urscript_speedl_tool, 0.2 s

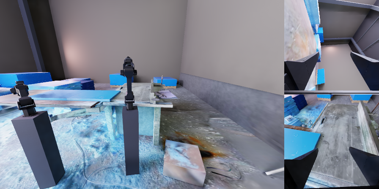R -160 116 1183, -11 66 74, 99 -1 16, 86. L -1481 242 1184, -76 -20 61, 16 -98 -12, 86. Camera 378, 0 28 96, 100 0 0

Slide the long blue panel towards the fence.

speedl(in_tool([0.000, 0.000, 0.000, 0.00, 0.00, 0.00]), a=5) # right
rq_move(0) # right
speedl(in_tool([0.016, -0.010, -0.002, -0.01, 0.07, -0.07]), a=5) # left
rq_move(0) # left
